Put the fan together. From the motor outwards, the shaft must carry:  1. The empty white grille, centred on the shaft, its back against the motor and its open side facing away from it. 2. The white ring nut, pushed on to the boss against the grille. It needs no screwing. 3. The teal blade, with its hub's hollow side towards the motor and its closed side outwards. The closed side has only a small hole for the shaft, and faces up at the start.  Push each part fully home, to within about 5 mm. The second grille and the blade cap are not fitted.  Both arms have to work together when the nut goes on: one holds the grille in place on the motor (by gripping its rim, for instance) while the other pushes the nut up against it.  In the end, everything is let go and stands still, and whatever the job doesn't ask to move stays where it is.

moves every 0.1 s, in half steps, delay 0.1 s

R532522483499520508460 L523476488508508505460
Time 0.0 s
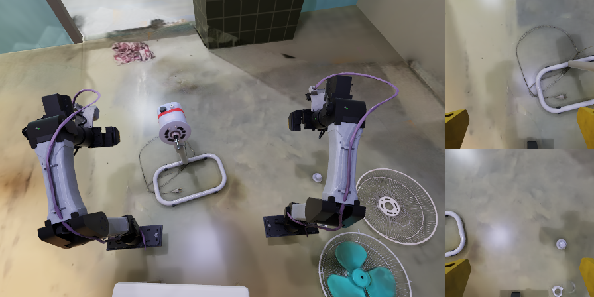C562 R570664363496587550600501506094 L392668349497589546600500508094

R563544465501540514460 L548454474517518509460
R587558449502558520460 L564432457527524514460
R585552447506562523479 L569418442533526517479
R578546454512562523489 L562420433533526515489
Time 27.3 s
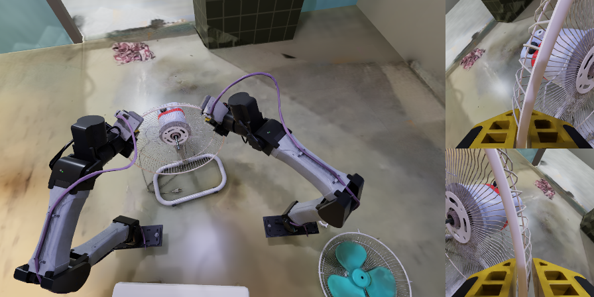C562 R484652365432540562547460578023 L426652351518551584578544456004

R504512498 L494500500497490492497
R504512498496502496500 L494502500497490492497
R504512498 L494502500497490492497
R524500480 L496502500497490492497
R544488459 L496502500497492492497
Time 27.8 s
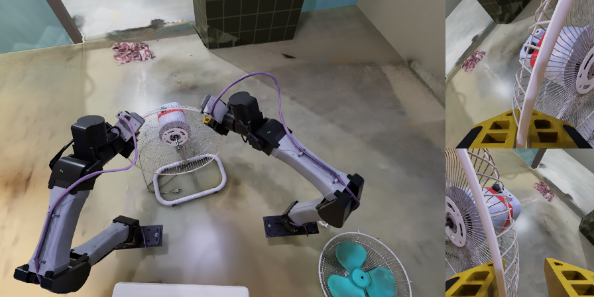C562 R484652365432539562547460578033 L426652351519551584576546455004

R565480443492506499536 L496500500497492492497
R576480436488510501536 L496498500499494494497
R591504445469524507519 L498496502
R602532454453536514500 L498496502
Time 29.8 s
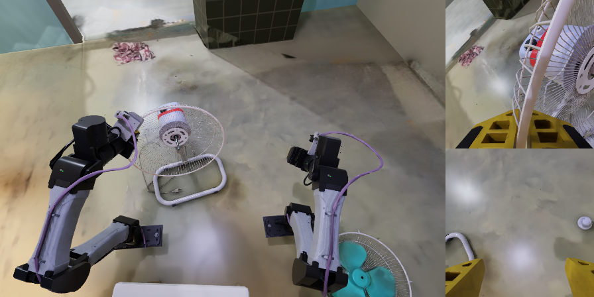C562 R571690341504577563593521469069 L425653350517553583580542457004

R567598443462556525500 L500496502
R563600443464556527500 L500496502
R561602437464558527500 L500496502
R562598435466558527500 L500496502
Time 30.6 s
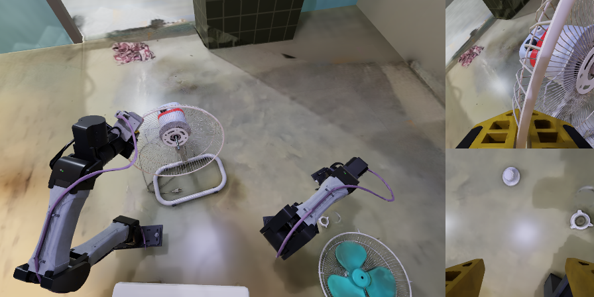C562 R598720322517595527545517412069 L425653350517553583580542457004

R551600422476560524500
R547602422476562524500
R536608429478562524500
R531608438480562522500
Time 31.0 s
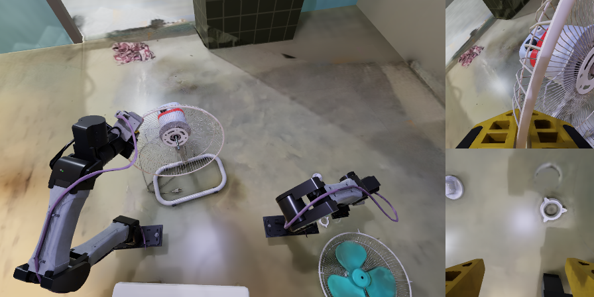C562 R607736310509599510511509401069 L425653350517553583580542457004

R520602453484556519500
R511596467489552517500
R503560482491536511500
R495532490495522508500
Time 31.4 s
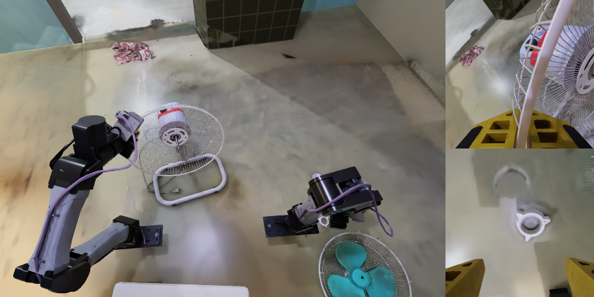C562 R612752303502600502483502401069 L425653350517553583580542457004

R489512493495512508500
R479508492495508510500
R473508490495506514500
R469510489495504516500
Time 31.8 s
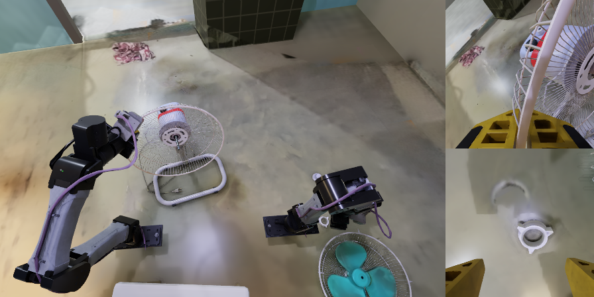C562 R615754303505600502477503403069 L425653351517553583580542457004

R469510491495502516500
R473508492495502514500
R480504494497500508500
R488502497
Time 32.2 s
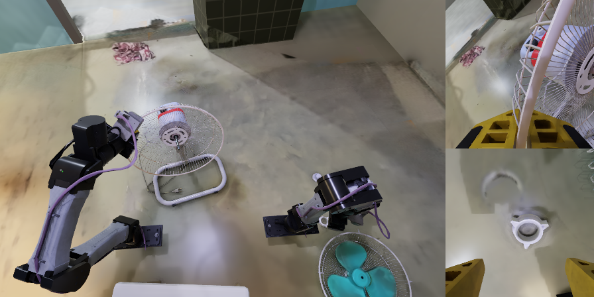C562 R612755302500600500475500403069 L425653350517552583580543457004

R494500500
hold
hold
R504498502
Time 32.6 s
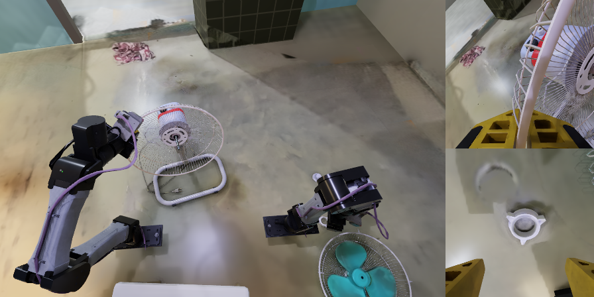C562 R611755301499600499475499403069 L425653350517552584580543457004

R504498502
R504498502
R504498502
R504498500
R504498500
R504498500
R502524498499502492500 L504498502
R500550494495506484500 L506496504
R501568492495508484500 L508494505
R508572495495508484500 L509492507
R526558500498506482500 L507492507
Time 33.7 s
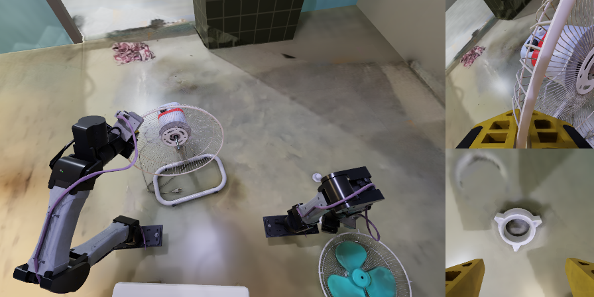C562 R607762300501600497474497404069 L425652350517552584579543457004

R534546505500504482500 L505492506
R534534505501504486500 L504492504
R526530504501502490500 L504492504
R518520503501502492500 L504492504
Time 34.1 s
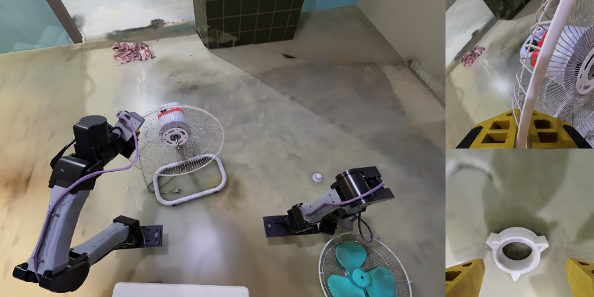C562 R609769300506600496472498404069 L426653351517552584579543457004

R512512501500502494500 L504492504
R508506501 L502492504
R502506498 L502494502
R498506498500502500460 L500494502
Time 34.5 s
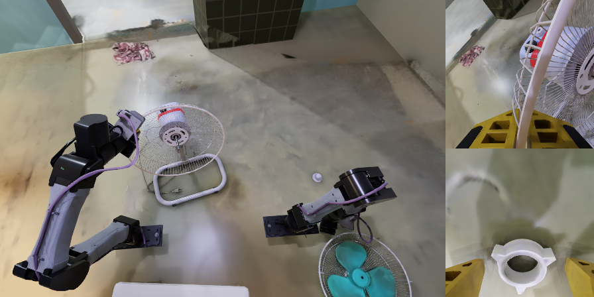C562 R611770300509600497472500404069 L426652351517553583579543457004

R496506498500502502460 L500494502
R494506498498502502474 L500494502
R496504500498500502483 L500496502
R496504498500502502483
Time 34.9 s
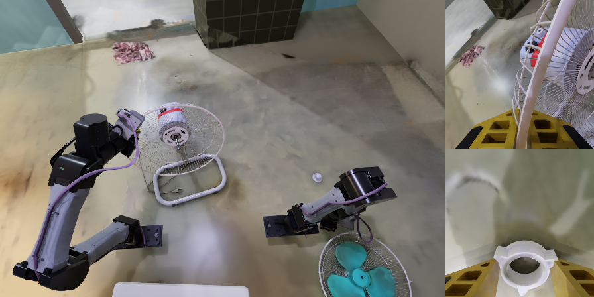C562 R611771300509600497472500404043 L426652351517553583580542457004

R496504498500502502483
R496504498
R496504500
R496488500
R496474500
R498448500
R502432500
R502432500
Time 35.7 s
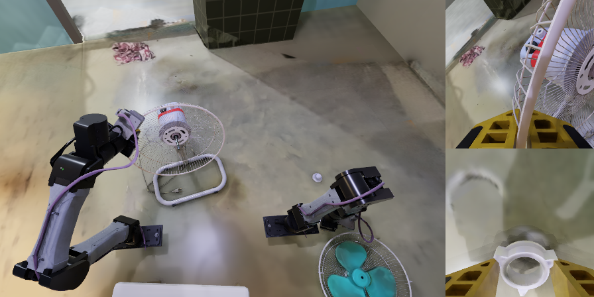C562 R611767300509600497471500404043 L426652351517553583580542457004

R498442500
R490452497498500506490
R490458497498500506490
R496462498
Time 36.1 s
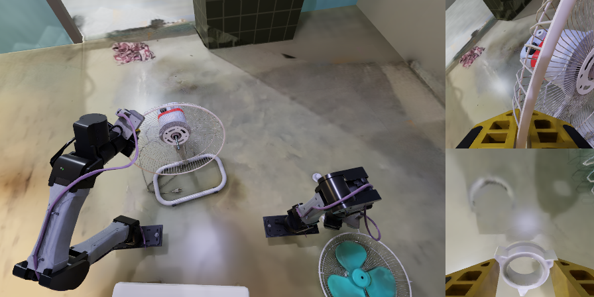C562 R611759300510599497471500404043 L426652351517552584580542457004

R500466500
R504468502
R506468502
R508468503
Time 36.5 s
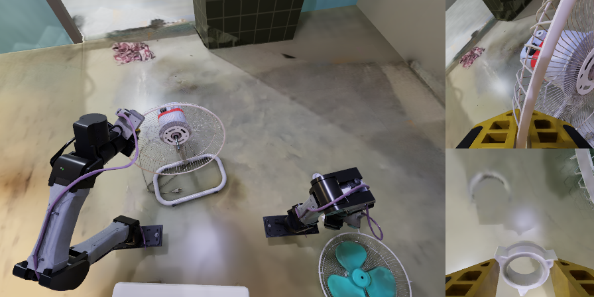C562 R610756299507600496471498404043 L426651351517552584580542457004

R508470503
R508476503
R510480503
R512482505
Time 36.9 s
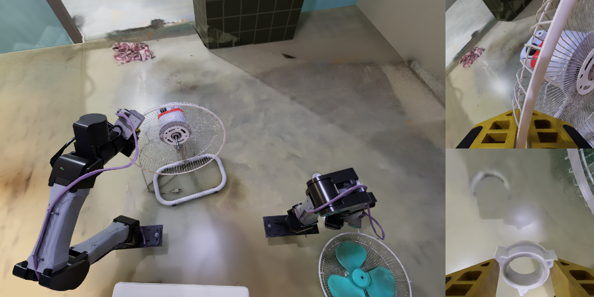C562 R610754299507600496471498404043 L426651351517552584580542457004

R514482505
R516484505
R516484505
R514486505
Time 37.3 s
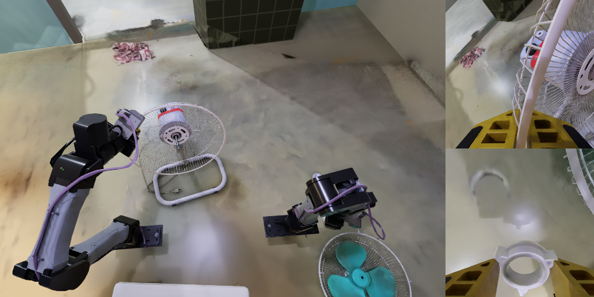C562 R610753299507600496470498404043 L426651351517552584580542457004

R508492503
hold
hold
hold
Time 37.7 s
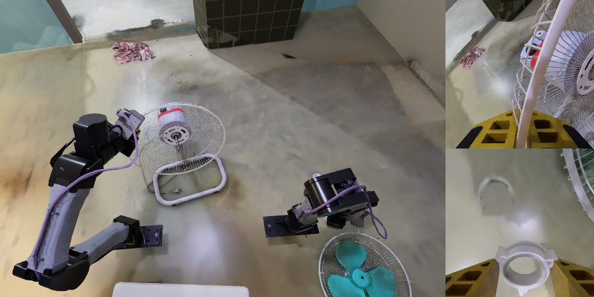C562 R611751300509600496471499404043 L426651351517552584580543457004

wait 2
R490448523500482498490
R480398547500466496490
R457370577503452490490
R430376589503446490490
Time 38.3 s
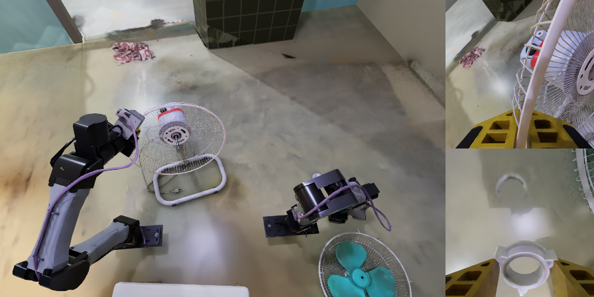C562 R612741306515599499482502402043 L426651351517552584580543457004

R387412585502446496490
R369432577502450496490
R370442567507454493490
R378444564513458489490
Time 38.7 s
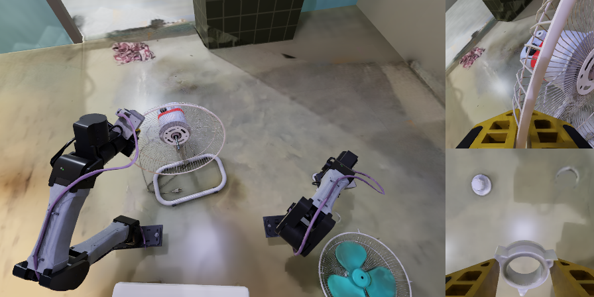C562 R596724325521597513523508403043 L426651351517552584580543457004

R383446556519460490490
R385448551523462490490
R386446547527464490490
R384442546529464490490
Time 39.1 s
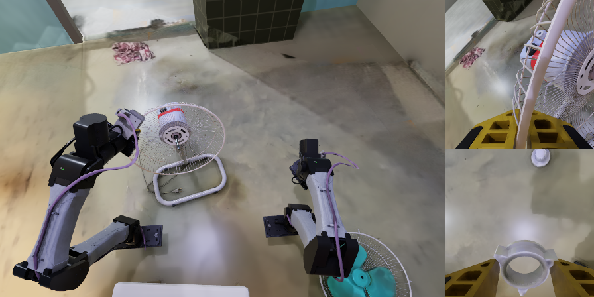C562 R573715335518593531556515419043 L426651351517552584580543457004

R380436544533464491490
R374430542537464493490
R370428537539466493490
R365426535541466495490
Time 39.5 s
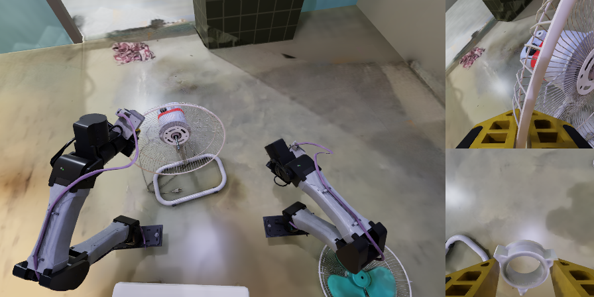C562 R549705340508587549580524445043 L426651351517552584580543457004

R359420530543466496490
R355416526544468498490
R352416518546468498490
R351416510548470500490
